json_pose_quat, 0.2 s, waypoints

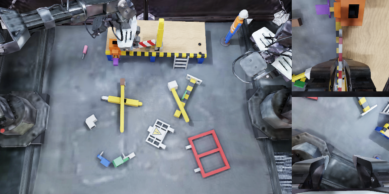R 93 -326 212, 1 1 -100, 88 47 1, 47. L 244 42 117, -1 -15 -99, 100 -6 0, 5. Camera -177 20 787, 31 -1 -95, -3 -100 0
{"right": {"position": [0.093, -0.326, 0.212], "rotation": [0.003, 0.515, 0.857, 0.005], "gripper": 0.047}, "left": {"position": [0.244, 0.042, 0.117], "rotation": [0.051, 0.726, 0.684, -0.057], "gripper": 0.005}}

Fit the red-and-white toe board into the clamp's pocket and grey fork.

{"right": {"rotation": [0.002, 0.515, 0.857, 0.005], "gripper": 0.048}, "left": {"rotation": [0.051, 0.725, 0.684, -0.057], "gripper": 0.000}}
